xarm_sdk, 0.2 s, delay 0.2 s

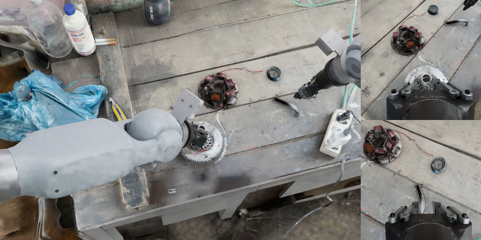R 548 -343 78, 26 14 -95, 46 -89 -1, 27. L 484 -49 115, 33 -41 -85, -77 -63 1, 21. Camera 111 87 1006, 42 -9 -90, -22 -98 0
right.set_servo_cartesian([548.5, -343.2, 78.2, -179.6, -17.5, 27.6])
right.set_gripper_position(226)
left.set_servo_cartesian([484.2, -48.6, 115.0, 179.5, -31.8, -50.4])
left.set_gripper_position(175)

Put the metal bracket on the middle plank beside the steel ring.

right.set_servo_cartesian([540.9, -342.3, 72.2, -179.5, -17.6, 34.9])
right.set_gripper_position(232)
left.set_servo_cartesian([488.9, -53.8, 124.7, 179.8, -32.8, -50.9])
left.set_gripper_position(0)
